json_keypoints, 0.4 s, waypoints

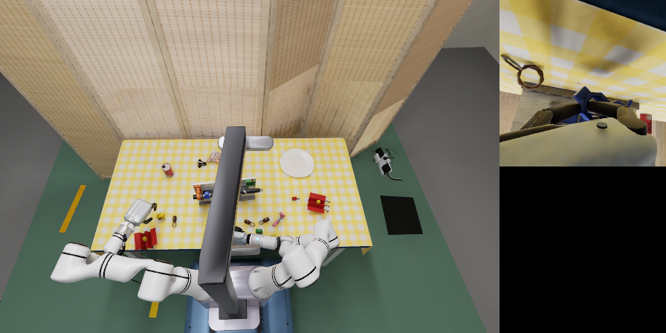R 301 8 48, 82 9 -56, -21 96 -16, 5, tips -7 85 129, -5 115 135, -14 89 85, -32 88 81, -51 93 79. L 331 373 193, 19 -32 -93, 87 -39 31, 31, tips 13 69 134, 16 122 140, 20 86 84, 37 87 77, 56 94 73. Camera -163 -44 1365, 53 -3 -85, -5 -100 1
{"right": {"points": [202.4, -2.1, 115.5, 303.6, -3.7, 50.0, 298.3, 20.3, 45.9], "thumb": [-7.4, 84.9, 129.4], "index": [-4.8, 115.3, 135.5], "middle": [-13.8, 88.7, 85.3], "ring": [-31.9, 88.1, 81.1], "little": [-51.0, 93.2, 78.5]}, "left": {"points": [308.0, 411.7, 303.9, 352.6, 363.1, 200.5, 308.6, 382.7, 184.7], "thumb": [13.1, 68.7, 134.1], "index": [15.6, 122.3, 140.4], "middle": [20.3, 86.5, 84.0], "ring": [37.4, 87.5, 77.2], "little": [55.5, 93.8, 72.5]}}

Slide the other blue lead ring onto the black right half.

{"right": {"points": [218.3, -46.8, 195.7, 300.5, -48.2, 107.7, 301.4, -28.4, 110.6], "index": [-4.8, 115.2, 135.4], "middle": [-13.9, 88.7, 85.4]}, "left": {"points": [308.1, 411.7, 304.0, 355.3, 361.8, 201.6, 305.8, 383.8, 183.9], "index": [15.6, 121.6, 140.2], "middle": [20.2, 86.5, 83.9]}}
